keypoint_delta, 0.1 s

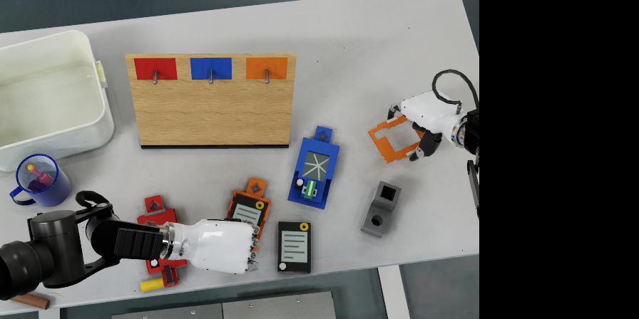R 296 1073 444, -53 81 -23, -40 -1 92, 75, tips -69 104 178, -72 194 188, -67 123 143, -86 121 132, -107 126 124. L -7 1064 216, 20 98 -4, 96 -20 -19, 24, tips 30 115 191, 33 175 200, 40 128 150, 61 130 141, 81 136 135. Camera 1117, 0 94 35, 100 0 0

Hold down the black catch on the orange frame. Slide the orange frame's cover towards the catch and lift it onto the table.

R506528489495500512506501488t500500500i500500500 L500500500496501501505499499t500501500i500499500r500500500
